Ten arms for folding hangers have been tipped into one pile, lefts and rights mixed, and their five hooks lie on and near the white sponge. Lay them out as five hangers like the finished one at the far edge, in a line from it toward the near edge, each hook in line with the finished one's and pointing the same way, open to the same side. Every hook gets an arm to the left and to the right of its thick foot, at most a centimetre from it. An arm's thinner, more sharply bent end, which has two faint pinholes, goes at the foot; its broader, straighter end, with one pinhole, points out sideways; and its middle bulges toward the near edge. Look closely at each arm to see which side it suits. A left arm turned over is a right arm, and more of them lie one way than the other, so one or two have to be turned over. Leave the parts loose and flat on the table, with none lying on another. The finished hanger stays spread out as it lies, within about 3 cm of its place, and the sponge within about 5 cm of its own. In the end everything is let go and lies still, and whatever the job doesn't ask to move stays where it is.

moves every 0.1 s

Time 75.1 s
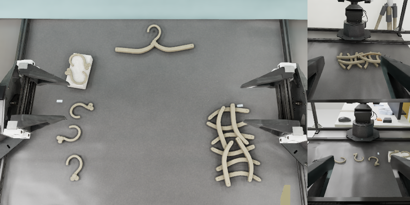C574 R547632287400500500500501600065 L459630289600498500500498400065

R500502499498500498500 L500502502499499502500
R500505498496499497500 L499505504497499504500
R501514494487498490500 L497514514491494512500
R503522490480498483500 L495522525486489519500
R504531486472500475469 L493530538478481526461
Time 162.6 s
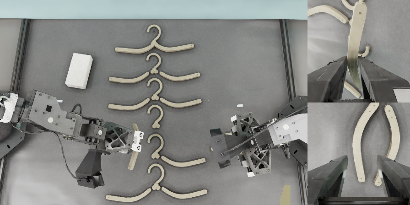C574 R561694271491600497479501598033 L491688268558581488422559521010

R511528494504496486500 L490509479529545521490
R502526497502498493500 L490510480526548521490
R499524498501499496500 L490510480523549522490
R498519498 L490510481520550522490
R499515499 L490509480517551522490
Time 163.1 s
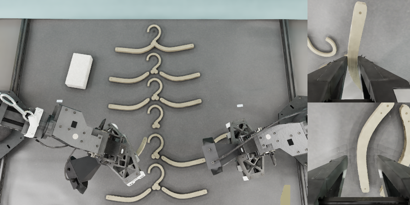C574 R562703270499600499477501597033 L486692263524597492449520584010

R501509499 L490512483512545520490
R502506500 L491514485509537518490
R502505500 L493515490505523512490
R502504500 L495515493502513507490
R503505500 L497514495501506503490
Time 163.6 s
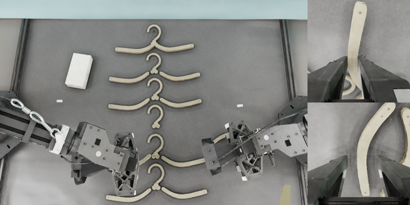C574 R561704270498600499477501597033 L482698260499600498495502600010

R502504500 L498514497500503502490
R502503500 L499510496
L497508497
L496504498
L496502497
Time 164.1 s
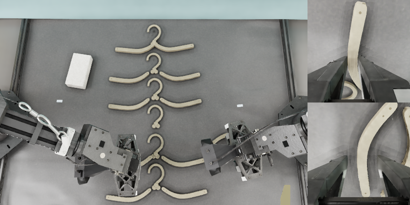C574 R562705270500600500477501597033 L483703259499600498496502600010

L496501497
L495501498
L496500498
L496500498
L495504498
L495506499
L495506499
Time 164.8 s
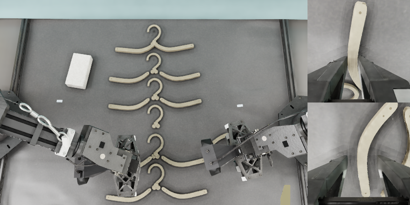C574 R562705270500600500477501597033 L482703259499600498497502600010

L495504500
L496504500
L496502500
L497502500
L497503499
L497502500
hold
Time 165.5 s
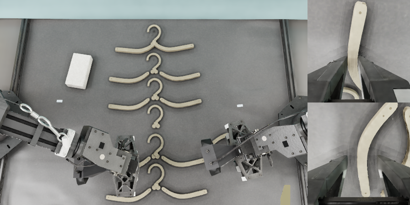C574 R562705270500600500477500597033 L481704259498600498497502600010

hold
hold
hold
R500500500500500500466 L500500500500500500516
R501500500500500500466 L500499500500500500516
R500500499500500500481 L500500500500500500513
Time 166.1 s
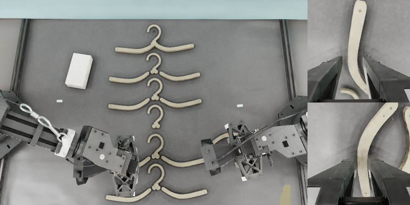C574 R562705270500600500477500597010 L481704259498600498497501600023

R501500500500500500490
R500500500500500500490
R500501500500500500490
hold
R500492500 L500493500
R500482500 L499485500
R493477502 L498480501500496499500
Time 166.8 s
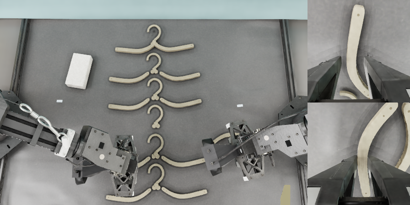C574 R562702270501600500477500597010 L480704259496600499497501600025

R487477504500502501490 L498475502500491497500
R468482512500505501490 L490473508499476496500
R451486520500508501490 L481475512499463496500
R436492528500508501490 L473476518498451496500
R426496532500508500490 L468478522498444495500
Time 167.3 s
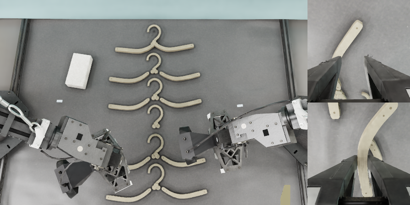C574 R544696276501600500484500599010 L473695261500600498448502586025

R432500530500505500490 L466480524497440495500
R440504526500504501490 L466481525496439495500
R461507518 L466482525496439496500
R476509511 L465483525495439496500
R489509506 L464483525494438497500
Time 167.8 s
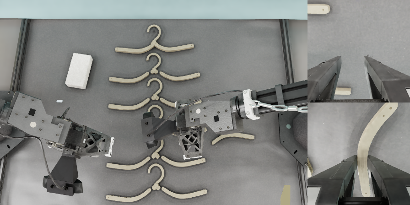C574 R526700283502600500488500599010 L459687270508600497400508505025

R493509504 L465484524494438497500
R495506505 L466484524493437497500
R496503504 L465485524493437497500
R497500505 L464485524493436497500
R498499504 L465486524492436497500
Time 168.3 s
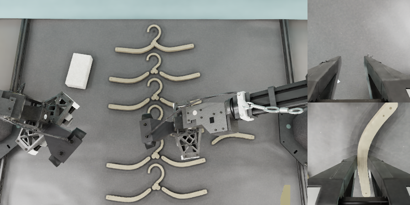C574 R525703283501600500488500599010 L445679281515599499444507418025

R498497504 L470488521493445498500
R498497504 L475491518494452498500
R498497504 L485495512496470499500
R498497504 L492499507498483500500
R500501504 L498501504499492501500
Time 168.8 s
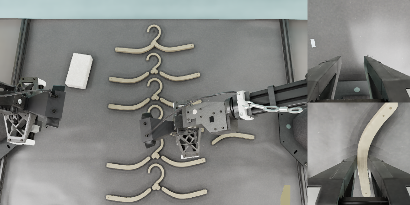C574 R525703284501600500488500599010 L436675288518598500494501400025

R501504503 L500501503500496501500
R502504501 L501501503
R504503500 L501501503
R505504500 L502501502
R505503500 L502501502
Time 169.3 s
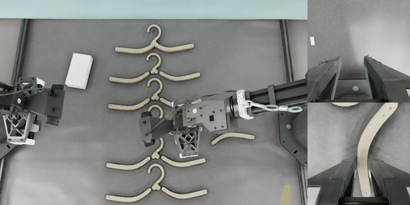C574 R524703284499600500488500599010 L436675288517599500496501400025

R505503500 L502501502
R505503500 L502501502
R504502500 L502500501
R503502500
hold
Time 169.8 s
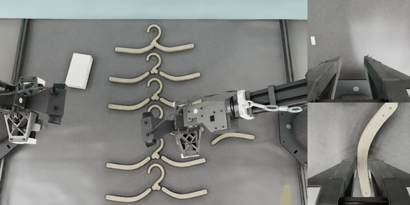C574 R525704284500600500488500599010 L436676289516599501497501400025

hold
L501498500
hold
R500500500500500500516
R500500500500500500516
R499500500500500500513
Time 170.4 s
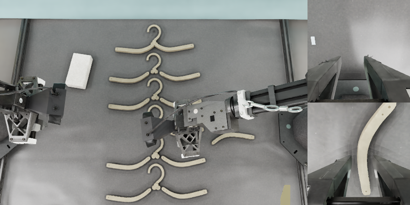C574 R525704284500600500488500599024 L436676289516599501497501400025

hold
hold
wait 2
R499491500
R500483500
R503478499
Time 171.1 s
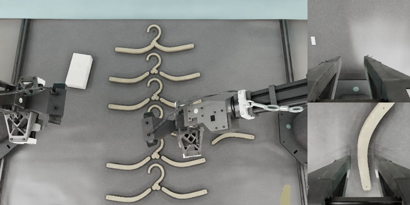C574 R527703284503600500488500599025 L436675289517599501497501400025

R505475499
R522479499501498502508
R539485498501497501508
R554492496501496501505
R562496494501495502500
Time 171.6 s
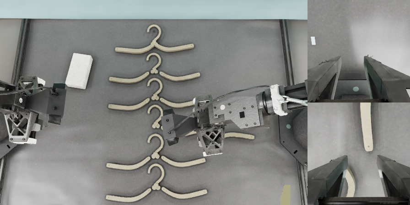C574 R541697285502600501486499599033 L436675289517599501497501400025

R558502493500495501500
R550507494500495501500
R531512496500497501500
R516515496
R506517497
